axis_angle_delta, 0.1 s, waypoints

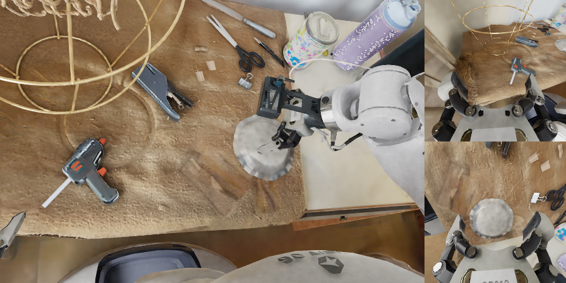R 396 -148 85, 18 46 -87, 95 -32 4, 126. L 251 339 154, 92 -28 -27, -29 -96 1, 126. Camera 148 188 719, 30 -32 -90, -10 -95 30

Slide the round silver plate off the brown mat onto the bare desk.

right position: -0.3 1.2 -1.0; rotation: -0.51 0.43 0.74 5.1
